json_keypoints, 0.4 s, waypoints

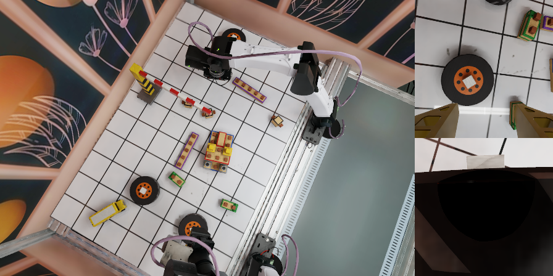R 456 -262 109, 12 -32 -94, -94 -34 0, 31. L 264 306 189, 40 -15 -90, 12 -97 22, 43. Camera 302 123 924, 8 -16 -98, -89 -46 0
{"right": {"points": [442.3, -224.1, 222.0, 480.1, -253.4, 109.0, 432.3, -270.7, 109.0]}, "left": {"points": [215.9, 324.3, 297.4, 268.1, 275.7, 195.9, 260.6, 336.6, 182.3]}}

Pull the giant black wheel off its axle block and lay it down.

{"right": {"points": [319.0, -194.3, 247.4, 380.6, -229.5, 148.8, 355.1, -257.9, 150.3]}, "left": {"points": [269.0, 240.1, 312.8, 268.7, 144.3, 233.8, 264.1, 196.1, 196.8]}}
